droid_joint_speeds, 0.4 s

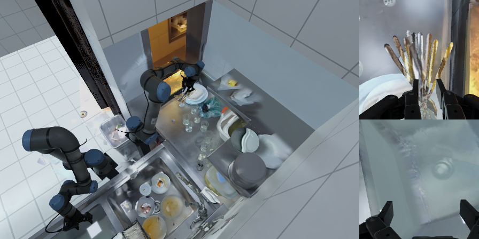R joints -132 -93 -147 -5 103 -12, 263 -515 428, 45 -10 -89, -44 -89 -12, 88. L joints 2 -116 -83 -95 100 -181, 68 729 508, -15 -41 -90, -99 3 15, 26. Camera 755 -151 1900, -33 39 -86, 75 66 1

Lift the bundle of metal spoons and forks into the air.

[0.00, 0.00, 0.00, 0.00, 0.00, 0.00, 0.00, 0.01, -0.01, -0.07, 0.09, -0.02, 0.02, 0.28]
